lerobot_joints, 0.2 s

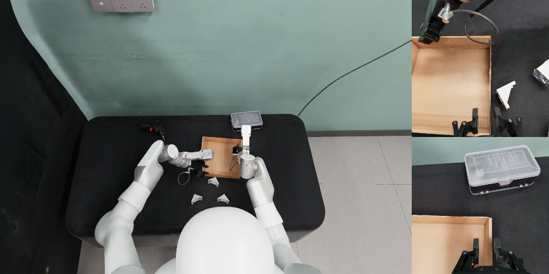R joints 33 5 -19 -71 34 49 -31, 640 -166 65, 72 -5 -69, -6 -100 0, 23. L joints -57 21 58 -58 -6 16 -65, 520 11 73, 5 -65 -76, -100 0 -7, 25. Camera -5 44 1288, 50 -3 -87, -3 -100 2
{"right_j1.pos": 33.4, "right_j2.pos": 5.1, "right_j3.pos": -19.3, "right_j4.pos": -71.2, "right_j5.pos": 34.1, "right_j6.pos": 49.4, "right_j7.pos": -30.9, "right_grip.pos": 33, "left_j1.pos": -56.9, "left_j2.pos": 20.8, "left_j3.pos": 58.2, "left_j4.pos": -57.6, "left_j5.pos": -5.6, "left_j6.pos": 15.6, "left_j7.pos": -65.4, "left_grip.pos": 36}

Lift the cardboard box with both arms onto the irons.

{"right_j1.pos": 35.6, "right_j2.pos": 5.9, "right_j3.pos": -21.3, "right_j4.pos": -68.7, "right_j5.pos": 38.4, "right_j6.pos": 48.1, "right_j7.pos": -34.1, "right_grip.pos": 34, "left_j1.pos": -60.1, "left_j2.pos": 17.2, "left_j3.pos": 60.0, "left_j4.pos": -50.7, "left_j5.pos": -4.8, "left_j6.pos": 12.5, "left_j7.pos": -69.6, "left_grip.pos": 34}
